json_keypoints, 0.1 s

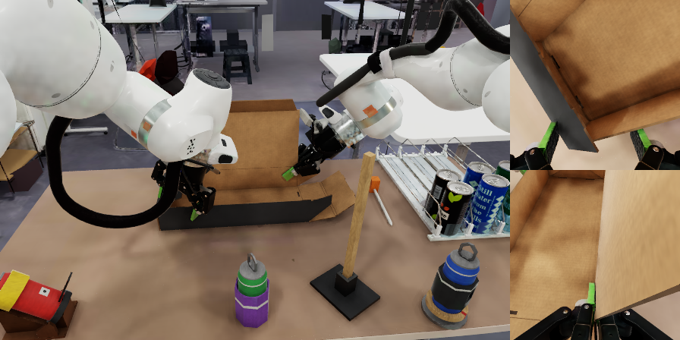R 683 -105 41, -7 78 -62, 100 7 -1, 5. L 532 177 60, 20 30 -93, -49 -79 -36, 84. Camera -149 53 564, 85 -7 -52, -8 -100 0
{"right": {"points": [690.6, -198.3, 116.0, 670.3, -105.5, 41.5, 695.0, -103.7, 41.2]}, "left": {"points": [507.9, 141.4, 172.1, 506.4, 135.5, 41.4, 557.8, 218.4, 78.8]}}

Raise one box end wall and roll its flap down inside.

{"right": {"points": [690.6, -198.4, 116.0, 672.8, -105.4, 41.5, 692.8, -104.0, 41.3]}, "left": {"points": [507.9, 141.3, 172.0, 506.2, 135.5, 41.3, 557.6, 218.4, 78.7]}}
